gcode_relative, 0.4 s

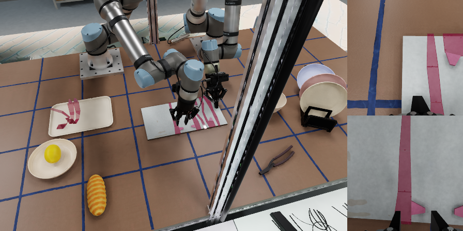R 628 -26 55, 0 -14 -99, 0 99 -14, 36. L 543 183 24, 58 0 -81, 0 -100 1, 0. Camera 1324 -241 918, -65 16 -75, 25 97 0

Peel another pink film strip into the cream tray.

T1 G91 G1 X0.1 Y-0.3 Z-0.7 A0.0 B0.0 C0.0 S36.0
T2 G91 G1 X-1.3 Y0.8 Z-1.9 A0.1 B0.4 C0.1 S0.5
